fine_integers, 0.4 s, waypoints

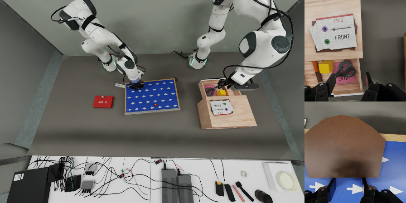R 379 -143 140, 4 0 -100, -15 99 0, 52. L 503 504 397, 0 0 -100, 0 -100 0, 59. Camera 833 38 1054, -33 -4 -94, 0 100 -4
37923,-14273,14015,-2300,30964,-26,5152,50285,50443,39740,-31370,35,-21,5917

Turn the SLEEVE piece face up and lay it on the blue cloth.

36133,-14587,17430,-2870,30472,-428,5148,50302,50444,39722,-31373,36,-21,5855
